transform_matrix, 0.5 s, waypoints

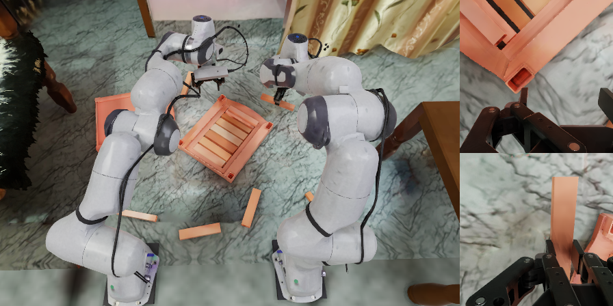R 647 -287 102, 0 1 -100, -89 45 1, 23. L 711 23 99, -14 -3 -99, -16 99 -1, 80. Camera -129 -30 1114, 46 -3 -89, -3 -100 2
right matrix: -0.450 -0.893 -0.003 0.647 -0.893 0.450 0.014 -0.287 -0.011 0.009 -1.000 0.102; gripper: 0.023
left matrix: -0.977 -0.161 -0.138 0.711 -0.157 0.987 -0.034 0.023 0.142 -0.012 -0.990 0.099; gripper: 0.080

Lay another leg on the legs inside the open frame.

right matrix: -0.586 -0.810 -0.005 0.593 -0.810 0.586 0.002 -0.145 0.001 0.006 -1.000 0.103; gripper: 0.000
left matrix: -0.982 0.191 -0.011 0.776 0.191 0.982 0.004 0.131 0.011 0.001 -1.000 0.082
